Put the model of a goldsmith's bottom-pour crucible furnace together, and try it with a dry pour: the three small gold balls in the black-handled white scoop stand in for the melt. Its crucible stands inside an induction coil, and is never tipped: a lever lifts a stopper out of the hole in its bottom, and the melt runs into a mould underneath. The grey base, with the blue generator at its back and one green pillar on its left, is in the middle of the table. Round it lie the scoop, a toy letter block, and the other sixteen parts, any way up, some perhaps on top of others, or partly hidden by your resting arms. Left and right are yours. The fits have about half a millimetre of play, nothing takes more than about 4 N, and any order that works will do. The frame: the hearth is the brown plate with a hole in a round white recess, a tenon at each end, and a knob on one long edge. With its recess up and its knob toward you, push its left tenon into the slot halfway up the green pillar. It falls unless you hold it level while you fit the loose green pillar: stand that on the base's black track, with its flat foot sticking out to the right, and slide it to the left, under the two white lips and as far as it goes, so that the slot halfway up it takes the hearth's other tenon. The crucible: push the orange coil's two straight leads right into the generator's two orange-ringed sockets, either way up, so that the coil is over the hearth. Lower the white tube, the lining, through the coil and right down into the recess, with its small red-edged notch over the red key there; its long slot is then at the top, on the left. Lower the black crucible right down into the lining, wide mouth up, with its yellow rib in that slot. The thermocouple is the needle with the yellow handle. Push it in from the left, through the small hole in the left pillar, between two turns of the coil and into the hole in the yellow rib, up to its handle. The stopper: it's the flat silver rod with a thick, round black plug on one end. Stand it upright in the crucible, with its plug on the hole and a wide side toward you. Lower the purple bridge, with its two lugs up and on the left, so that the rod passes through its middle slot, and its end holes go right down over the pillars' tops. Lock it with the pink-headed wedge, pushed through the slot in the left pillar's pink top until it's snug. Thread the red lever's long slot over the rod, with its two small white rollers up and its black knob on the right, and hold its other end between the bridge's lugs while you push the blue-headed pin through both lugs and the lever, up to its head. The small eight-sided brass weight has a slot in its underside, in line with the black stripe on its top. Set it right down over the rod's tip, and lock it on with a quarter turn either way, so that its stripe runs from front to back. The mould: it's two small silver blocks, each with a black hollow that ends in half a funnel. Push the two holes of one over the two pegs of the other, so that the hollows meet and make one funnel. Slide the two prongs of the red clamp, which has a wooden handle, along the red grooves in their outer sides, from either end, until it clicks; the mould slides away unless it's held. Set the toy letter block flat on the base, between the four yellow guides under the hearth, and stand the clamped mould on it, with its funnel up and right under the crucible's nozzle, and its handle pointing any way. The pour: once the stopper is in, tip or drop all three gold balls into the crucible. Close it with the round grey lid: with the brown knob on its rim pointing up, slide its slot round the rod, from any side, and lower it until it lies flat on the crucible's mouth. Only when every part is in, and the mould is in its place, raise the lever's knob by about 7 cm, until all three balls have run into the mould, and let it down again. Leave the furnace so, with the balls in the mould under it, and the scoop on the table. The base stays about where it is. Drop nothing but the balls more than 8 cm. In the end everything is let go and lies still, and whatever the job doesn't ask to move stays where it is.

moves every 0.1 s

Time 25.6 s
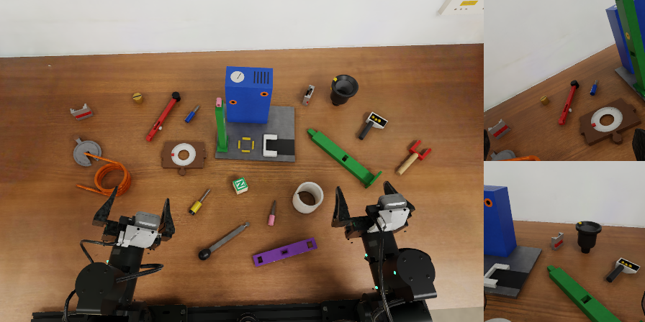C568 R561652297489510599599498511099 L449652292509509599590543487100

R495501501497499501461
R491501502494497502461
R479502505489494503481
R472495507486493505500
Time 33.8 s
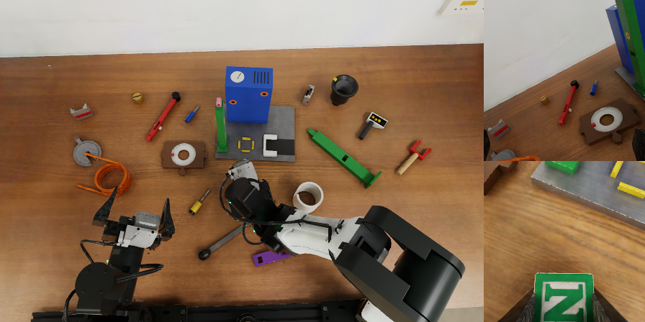C568 R498692310472571564592501539030 L449652292509509599590543487100

R502502498
R502502498
R502502498
R502496498
R501490499
R502475504500502500490
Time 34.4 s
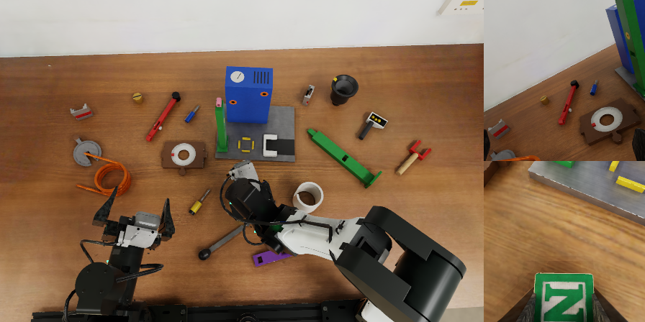C568 R499693309473573563592500539030 L449652292509509599590543487100

R502462509501504501490
R503448525505511506490
R502436540509517511490
R503439550510521511490
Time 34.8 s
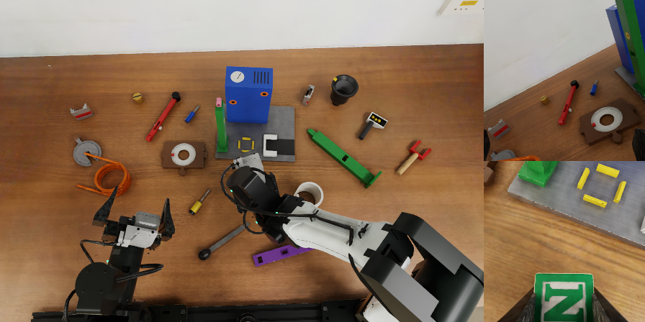C568 R503684314480574564595499531030 L449652292509509599590543487100

R503449552509523509490
R502461543507519507490
R500481542504519504490
R500497539501518500490
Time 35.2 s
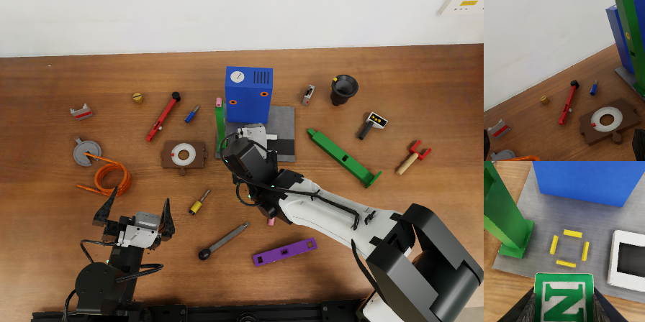C568 R503676327489571569599501514030 L449652292509509599590543487100

R498502539501517500490
R498497530502514501490
R498496525503511502490
R498497520504509502490
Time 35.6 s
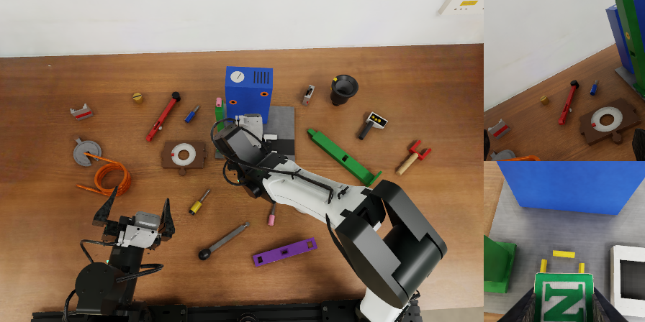C568 R503681334498573568600500503030 L449652292509509599590543487100

R499501518503508501490
R499501516503507501490
R498497516504507501490
R498494514504506501490
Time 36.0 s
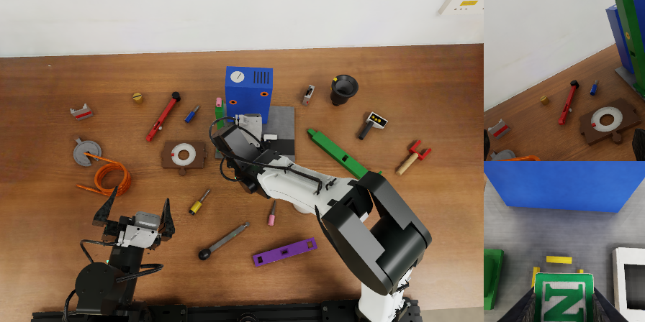C568 R504685337502574567600498499030 L449652292509509599590543487100

R497494513504505502490
R497495511504504502490
R497497510504504502490
R497496509504503502490
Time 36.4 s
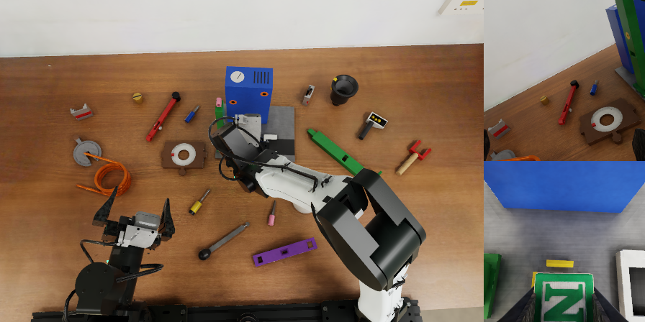C568 R503686338503573568600499498030 L449652292509509599590543487100

R498494508504503501490
R499493508503503501490
R500494507503503501490
R499494507503503501490
R499494507503503501490
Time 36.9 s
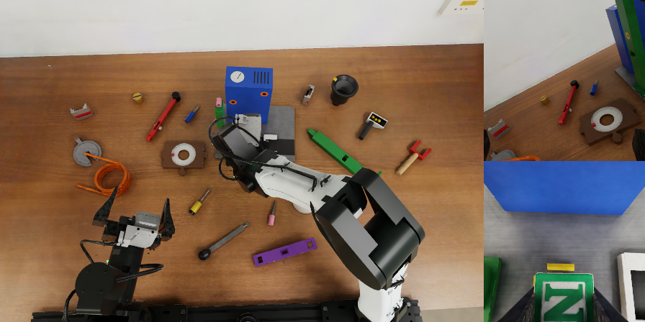C568 R503686338503573568600499497030 L449652292509509599590543487100

R499494506503503501490
R498493505503502501490
R498494504
R498496502
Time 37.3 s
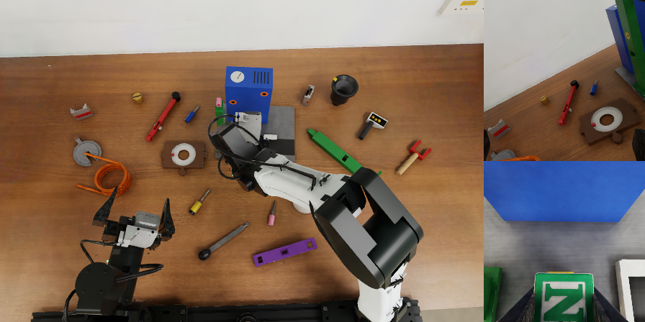C568 R503685339504571570600499495030 L449652292509509599590543487100

R499498501
hold
hold
R498502500
R498504499
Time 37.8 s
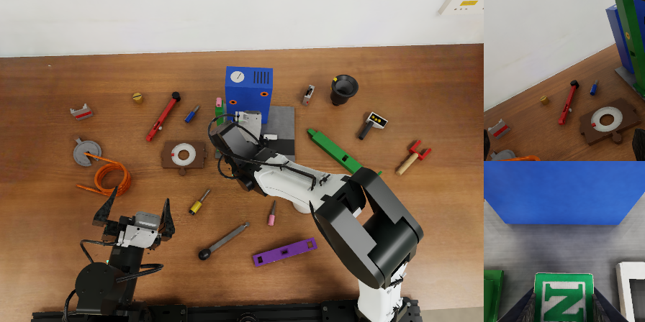C568 R503685340504571571600500495030 L449652292509509599590543487100

R498507498
R498509497
R499510496
R499510496
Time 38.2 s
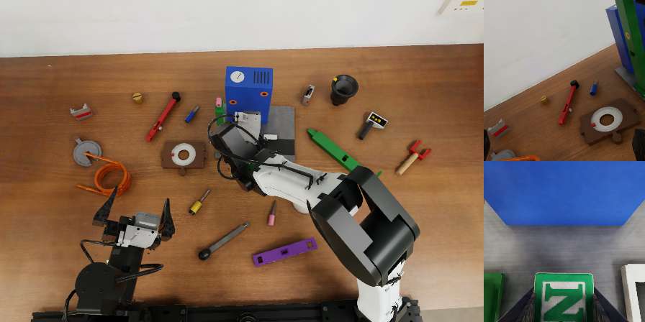C568 R503686341504570571600501494030 L449652292509509599590543487100

R500511496
R500509495
R501507495
R501506495
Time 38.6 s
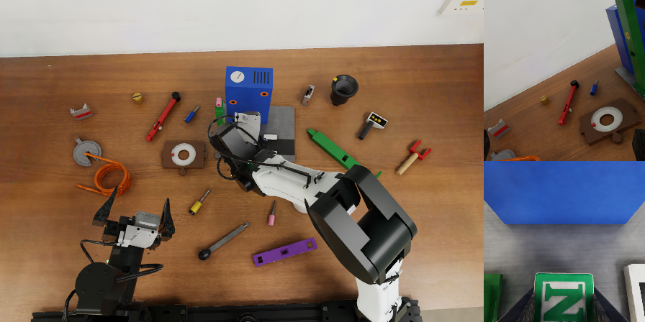C568 R502687341504570571600501494030 L449652292509509599590543487100

R501506495
R501506495
R501506495
R501506495
R501506495
R501506495
R501505495
R501505496
R500503497
R500502498
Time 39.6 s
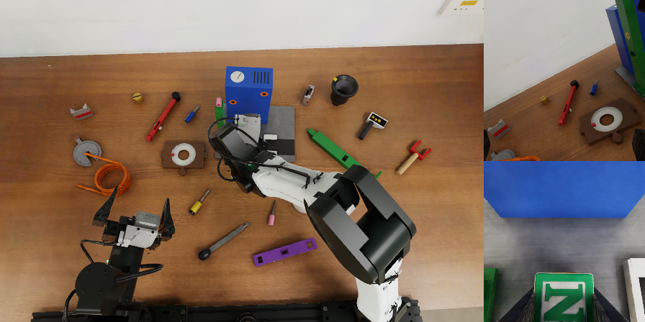C568 R503688340504571570600500494030 L449652292509509599590543487100

hold
hold
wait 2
R500502500
R499504500
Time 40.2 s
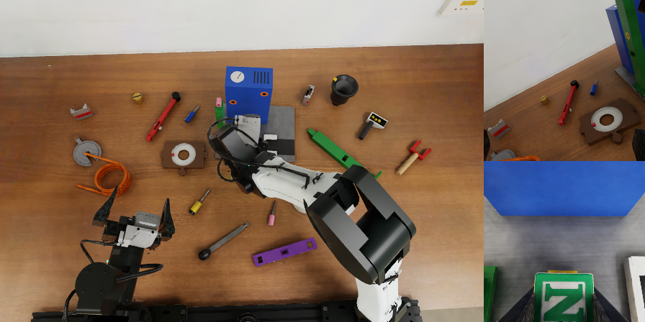C568 R503688340504571571600500494030 L449652292509509599590543487100

R499507499
R500508499
R500506499
R500503500
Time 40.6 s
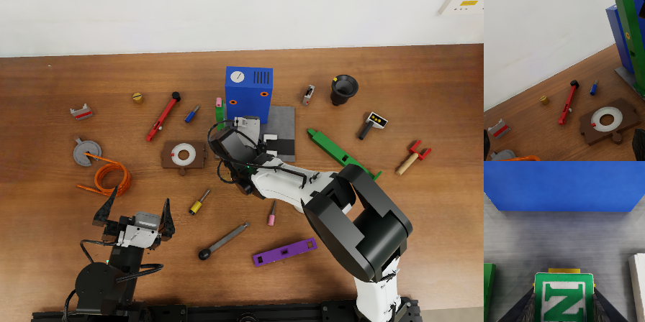C568 R503690339504571571600500495030 L449652292509509599590543487100

hold
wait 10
R500501499499499500522
R500501500499499500522
R500501500499499500519
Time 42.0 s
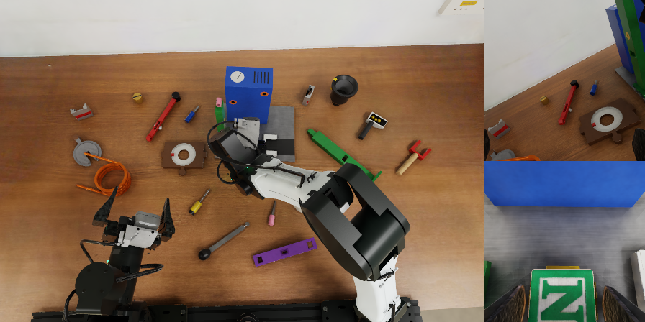C568 R503692339505571570600499494050 L449652292509509599590543487100

R500496500
R500494501
R499494501
R499494501
R499494501
R499494501
R499494501
R499495501
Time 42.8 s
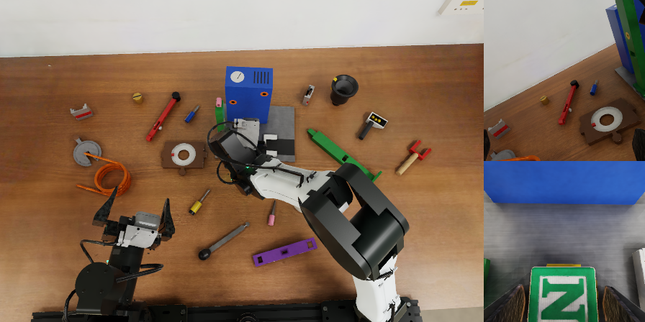C568 R502692339504572570600499495051 L449652292509509599590543487100

R499495501
R500495501
R500495501
R501495501
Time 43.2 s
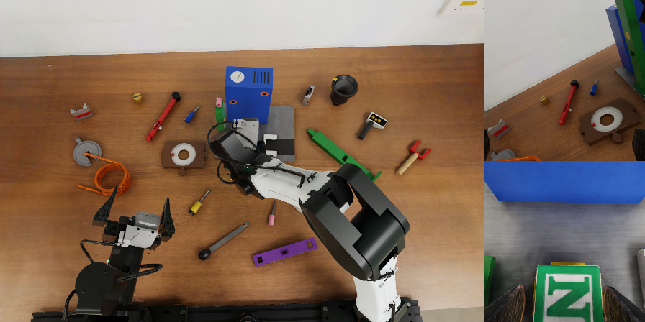C568 R502692339503572569600500496051 L449652292509509599590543487100

R502495501
R502497501
R502499501
hold
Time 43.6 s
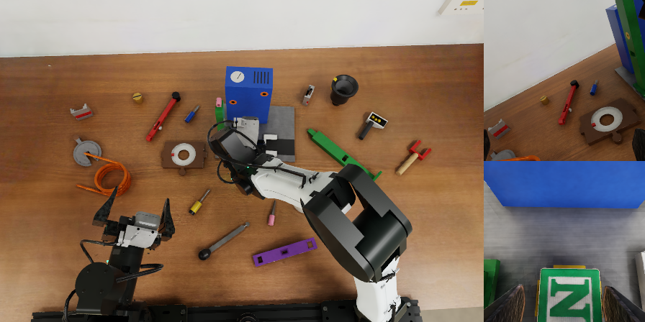C568 R502691339502572570600501496051 L449652292509509599590543487100

R502501500
hold
hold
hold
hold
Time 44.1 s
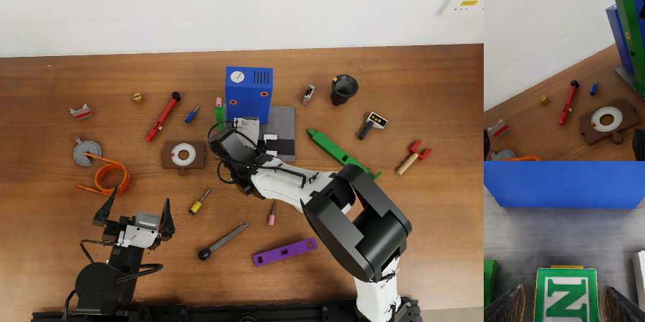C568 R502691339503571570600500495051 L449652292509509599590543487100

hold
hold
R499498497 L501500500497500499460
R499495494 L501500501494500497460
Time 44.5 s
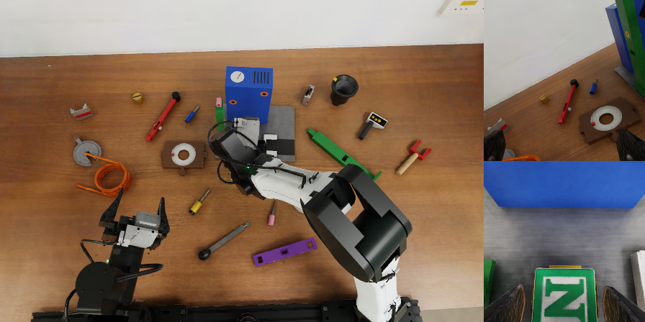C568 R503691339504571570600499495051 L449653292509512599590542486070

R499487487 L501500502488499494467
R497477480 L502492503485499492485
R494474479502501502500 L503487506484498490493
R492475483503501503500 L504487508483497489500
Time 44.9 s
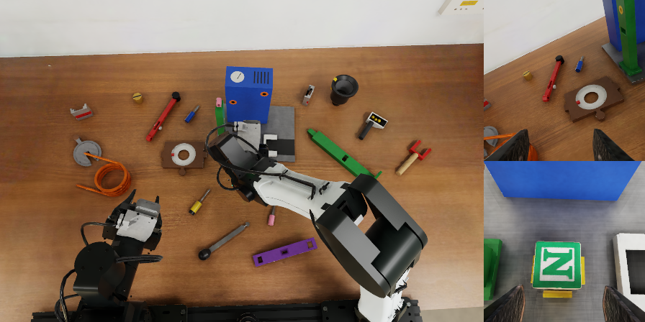C568 R503685333504572570600498496051 L450656293510532594592533479046

R495486489502501503500 L504491511482495489500
R498495494 L504492513482494490500
R498499496 L504493515482493490500
R497499497 L504494517483493491500
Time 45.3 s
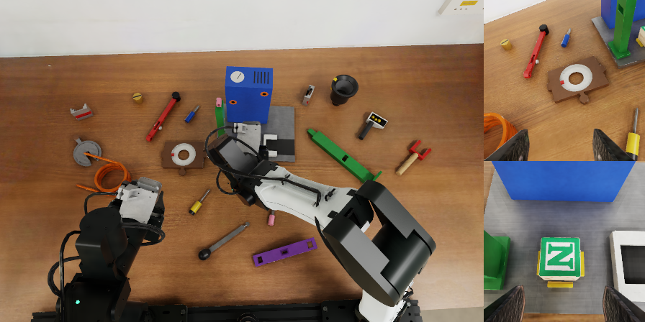C568 R503683332504571570600499496051 L452658296511555583595518476046

R497499498 L505496520483492492500
R497499498 L506498521482492493500
R497499498 L507501522482491494500
R497499498 L507503524483490494500
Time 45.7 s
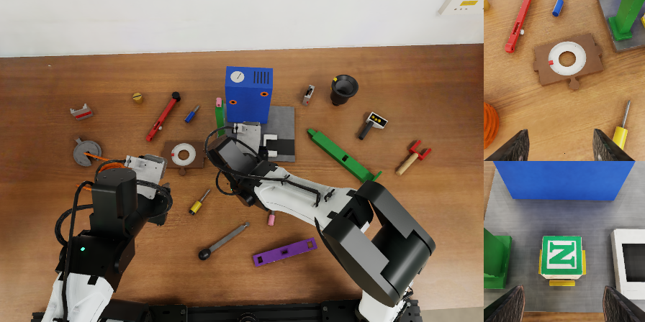C568 R502683331504571570600500495051 L454663301509575565597507479046

R498499499 L508507524483489496500
L508509525483489497500
L508514525482489498500
L508517526482488499500
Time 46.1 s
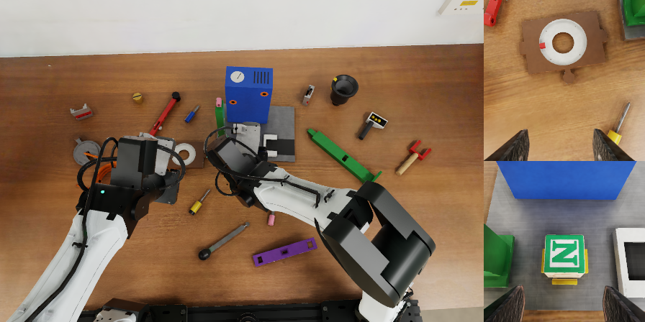C568 R502683331504571570600500495051 L457670307506589545599500487046

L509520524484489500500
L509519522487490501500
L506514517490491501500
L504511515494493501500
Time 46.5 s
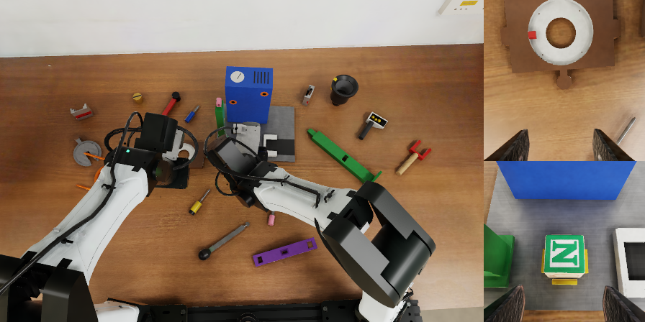C568 R502683331504571570600500495051 L459678312502596528600499495046

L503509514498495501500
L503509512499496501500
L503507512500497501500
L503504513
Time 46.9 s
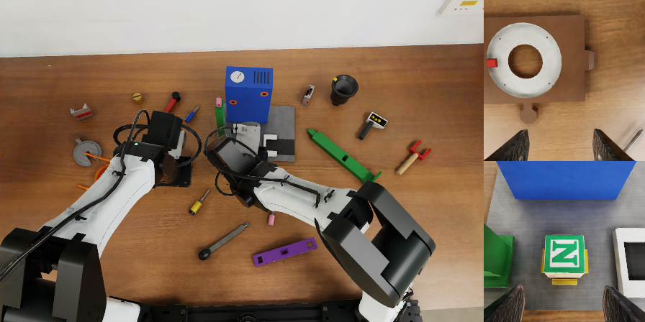C568 R502683331504571570600500495051 L459683312501597523600500498046

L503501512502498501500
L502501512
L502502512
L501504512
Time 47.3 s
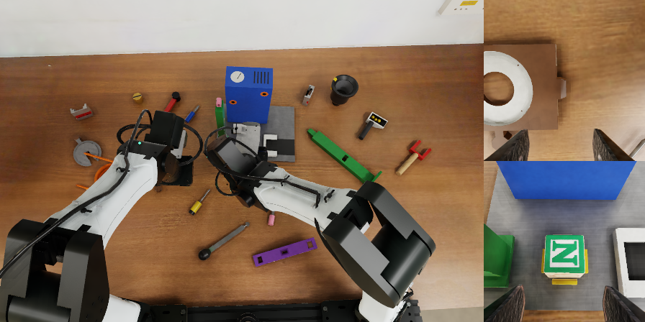C568 R502683331504571570600500495051 L460685314500597523600500499046

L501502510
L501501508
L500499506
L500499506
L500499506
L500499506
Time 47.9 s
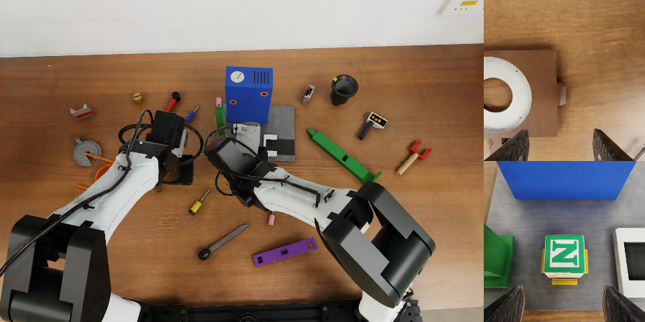C568 R502683331504571570600500495051 L460686315500597524600500499046

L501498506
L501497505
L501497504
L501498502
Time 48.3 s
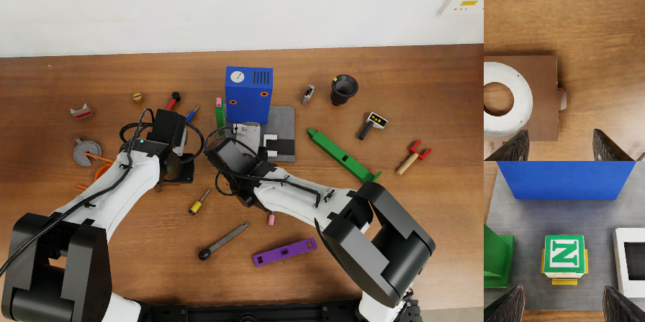C568 R502683331504571570600500495051 L460686316499597524600501500046

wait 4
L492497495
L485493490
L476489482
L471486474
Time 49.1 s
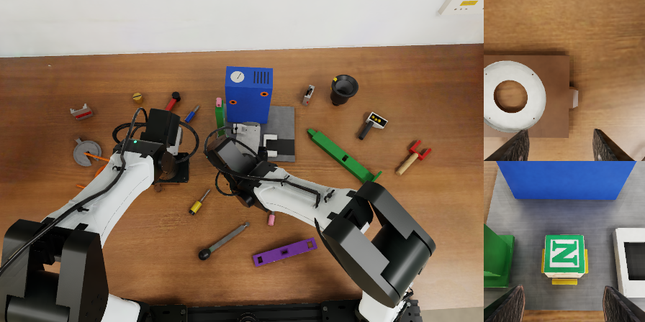C568 R502683331504571570600500495051 L456683315498597526600501502046

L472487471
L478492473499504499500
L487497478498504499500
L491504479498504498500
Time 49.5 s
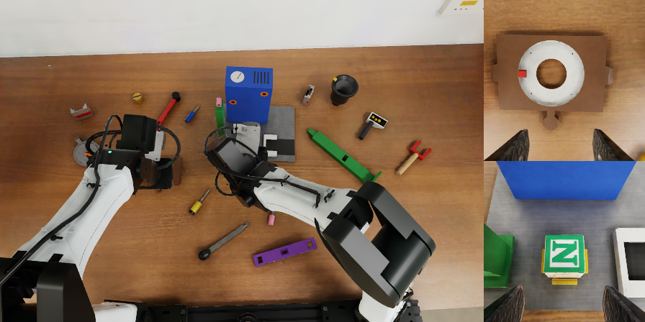C568 R502683331504571570600500495051 L448680310497596527600503502046

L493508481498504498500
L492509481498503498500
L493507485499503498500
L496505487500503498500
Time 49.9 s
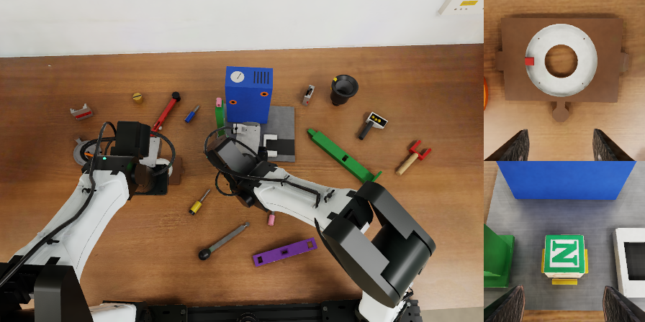C568 R502683331504571570600500495051 L446682308497597525600503502046

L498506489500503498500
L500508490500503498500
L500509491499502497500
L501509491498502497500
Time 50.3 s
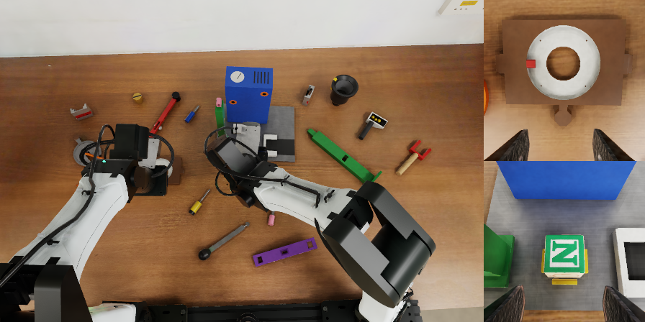C568 R502683331504571570600500495051 L445683308497596527600503501046

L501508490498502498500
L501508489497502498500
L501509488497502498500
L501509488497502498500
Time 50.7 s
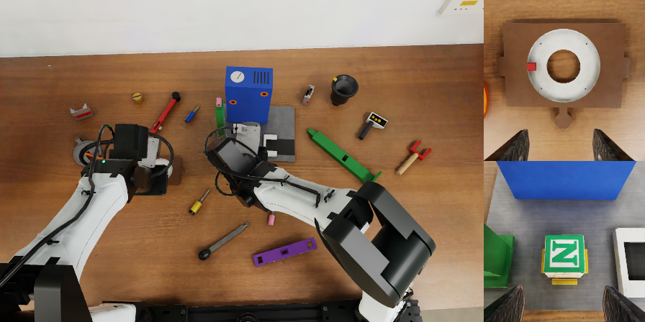C568 R502683331504571570600500495051 L445683308497596528600503501046

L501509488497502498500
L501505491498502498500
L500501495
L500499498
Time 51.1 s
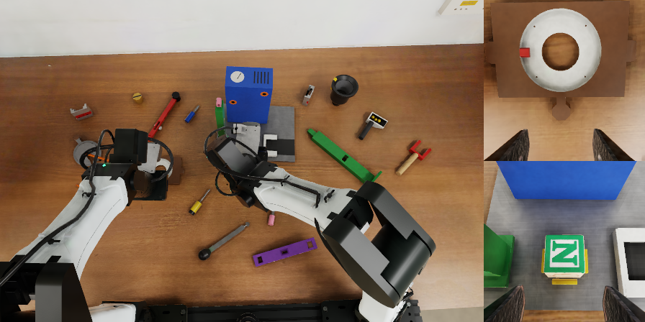C568 R502683331504571570600500495051 L445686305499597525600501499046

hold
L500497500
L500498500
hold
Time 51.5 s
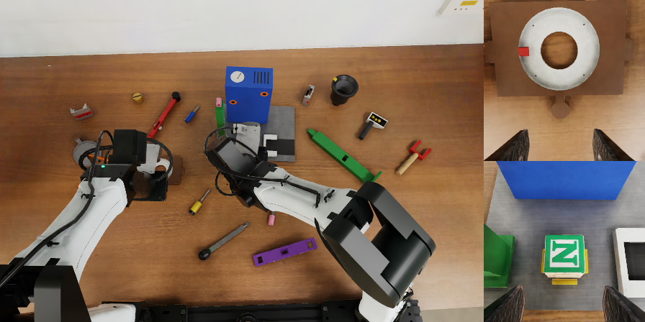C568 R502683331504571570600500495051 L445685305500597525600501499046

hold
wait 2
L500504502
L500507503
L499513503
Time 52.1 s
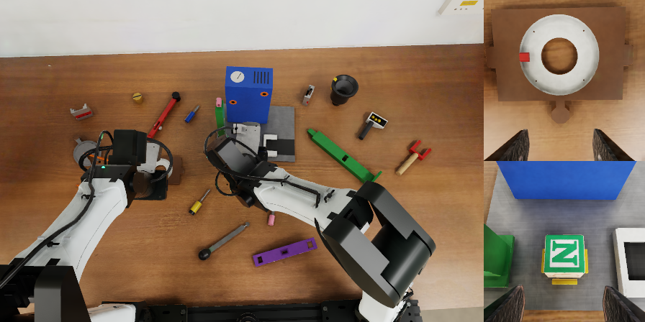C568 R502683331504571570600500495051 L445685306500596527600501499046

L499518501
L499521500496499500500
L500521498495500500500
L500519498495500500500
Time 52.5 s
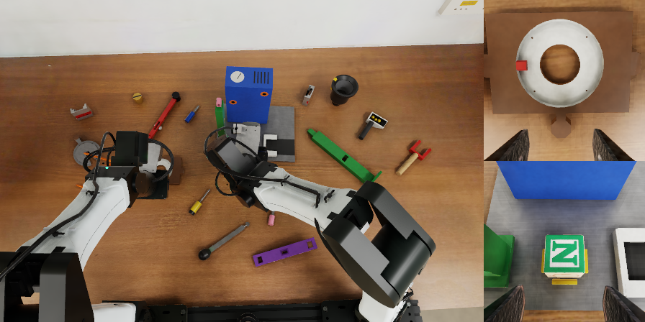C568 R502683331504571570600500495051 L445689308500596528600501499046

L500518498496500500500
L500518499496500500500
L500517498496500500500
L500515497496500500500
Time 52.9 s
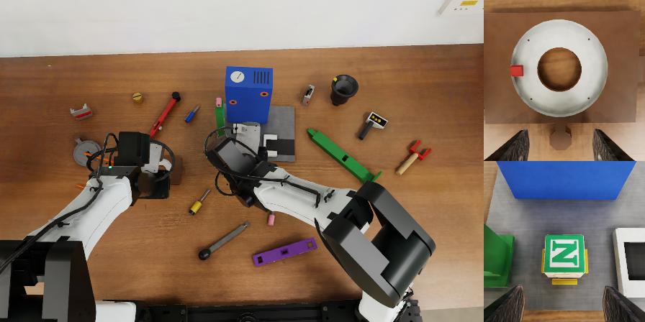C568 R502683331504571570600500495051 L445691309500596528600501499046

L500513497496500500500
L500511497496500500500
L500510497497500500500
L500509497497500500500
